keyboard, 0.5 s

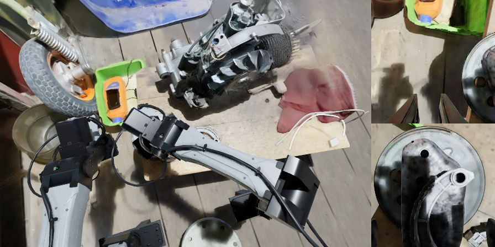R -92 638 140, -22 94 26, 77 0 64, 98. L -256 621 109, -14 91 40, 94 -1 35, 21. Camera 750, 0 96 27, 100 0 0

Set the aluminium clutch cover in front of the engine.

R> d4 f10 s2 L> d1 x1
